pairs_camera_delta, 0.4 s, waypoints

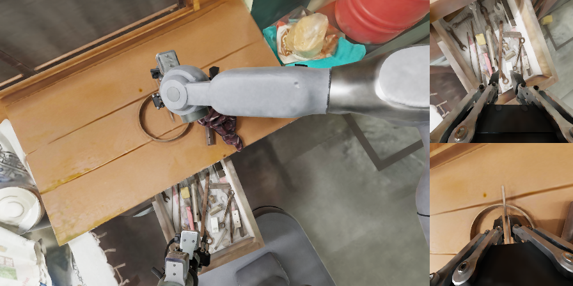R -153 -132 760, -34 -10 94, 88 -38 27, 15. L -41 260 720, 16 -20 97, 99 7 -15, 24. Camera 751, 0 -17 -99

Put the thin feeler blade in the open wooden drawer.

R: position x=+0 y=-1 z=-1 rotation rx=+0.0 ry=+0.1 rz=+0.5 grip=-15 | L: position x=-73 y=-51 z=-86 rotation rx=-1.1 ry=-3.8 rz=-2.4 grip=+1
